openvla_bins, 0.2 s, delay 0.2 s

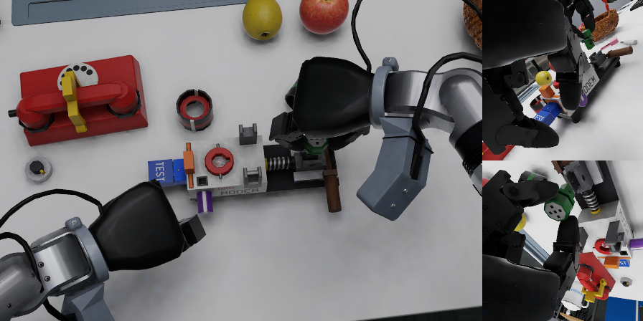R 91 -24 716, 0 27 96, -100 4 -1, 26, tips 4 67 127, 3 101 123, -41 42 60. L -99 92 709, -4 3 100, -98 19 -4, 28, tips 5 -65 119, 1 -107 125, -40 -49 61. Camera 776, 0 -34 -94

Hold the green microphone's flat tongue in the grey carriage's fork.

128 129 131 127 127 126 31 128 128 128 128 128 128 128 128 128 128 128 128 128 128 128 92 128 128 128 128 128 128 128 128 128
